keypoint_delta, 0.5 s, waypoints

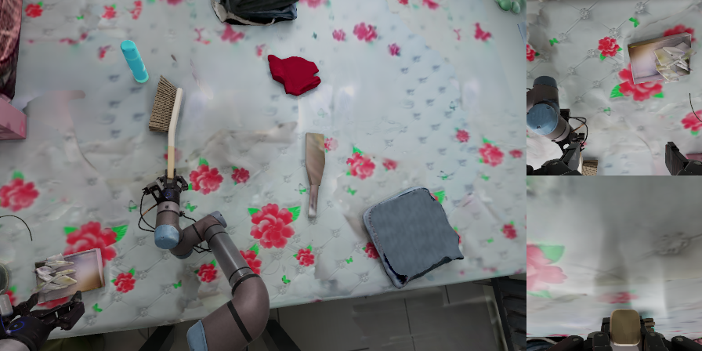R -202 1182 304, -10 50 86, -100 -3 -9, 28. L -374 816 -98, -2 88 48, -100 -1 -3, 88. Camera 1242, 13 96 25, 99 -14 0

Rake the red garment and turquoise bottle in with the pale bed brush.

R588501673444483504499485504
